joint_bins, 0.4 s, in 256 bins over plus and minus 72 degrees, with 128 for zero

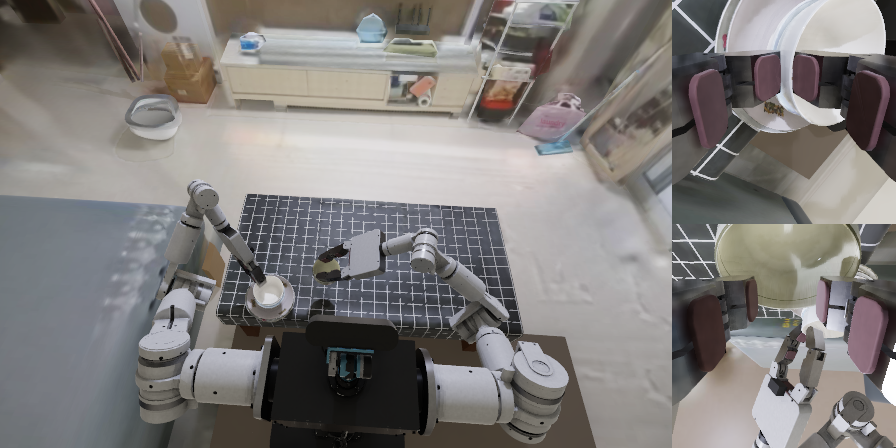R joints 146 -85 37 95 68 -74 -20, 452 100 168, 2 74 -67, -100 3 0, 70. L joints -130 -71 110 -93 -70 127 -5, 400 336 105, -33 -37 -87, -59 -64 49, 17. Camera -118 22 1388, 53 3 -84, 7 -100 1

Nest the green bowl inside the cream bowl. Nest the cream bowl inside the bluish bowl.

128 128 128 128 128 128 128 254 127 128 127 130 127 128 129 71
